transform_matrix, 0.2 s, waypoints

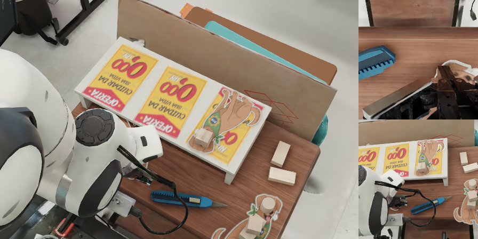R 461 77 16, 21 2 -98, -7 100 0, 2. Camera 173 -236 962, 43 28 -86, 55 -83 0
matrix: -0.975 -0.073 0.210 0.461 -0.071 0.997 0.015 0.077 -0.210 0.000 -0.978 0.016; gripper: 0.002

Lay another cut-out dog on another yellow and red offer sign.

matrix: -0.979 -0.130 0.160 0.456 -0.130 0.991 0.009 0.077 -0.160 -0.012 -0.987 0.022; gripper: 0.003
